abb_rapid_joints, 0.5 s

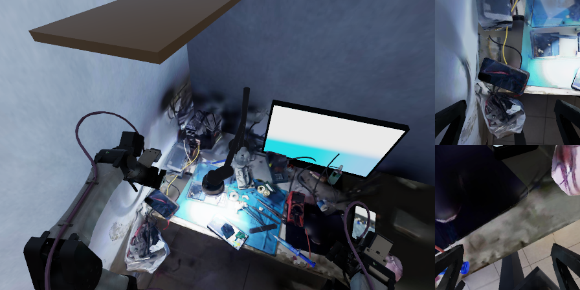R joints -41 33 22 -53 2 3, 114 -413 86, 30 -30 -91, -70 -72 0, 89. L joints -4 86 83 -63 5 11, 343 275 240, 39 -11 -91, -26 -96 0, 89. Camera -95 20 879, 69 2 -72, 2 -100 -1
T_ROB_R: MoveAbsJ [-40.6,33.4,21.7,-53.5,1.5,3.3], vmax, fine, tool0;
T_ROB_R: g_MoveTo 89.1;
T_ROB_L: MoveAbsJ [-3.6,85.7,82.6,-63.3,4.6,10.8], vmax, fine, tool0;
T_ROB_L: g_MoveTo 89.5;

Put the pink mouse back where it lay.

T_ROB_R: MoveAbsJ [-74.5,69.2,33.3,-29.9,-11.2,-22.9], vmax, fine, tool0;
T_ROB_R: g_MoveTo 89.4;
T_ROB_L: g_MoveTo 89.6;
